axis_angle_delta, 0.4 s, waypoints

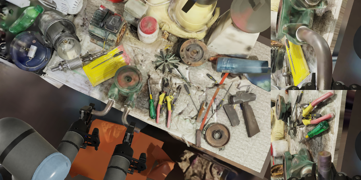R 413 -64 73, 81 10 -58, -57 -12 -82, 26. L 413 128 48, 79 7 -61, -58 -25 -78, 23. Camera 391 -88 1278, 14 7 -99, 43 -90 0

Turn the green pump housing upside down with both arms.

right position: -0.3 -0.3 -1.3; rotation: -0.94 -0.21 -0.28 1.1; gripper: 0.0
left position: -0.3 0.1 -1.3; rotation: -0.01 -0.72 0.70 0.7; gripper: 0.0
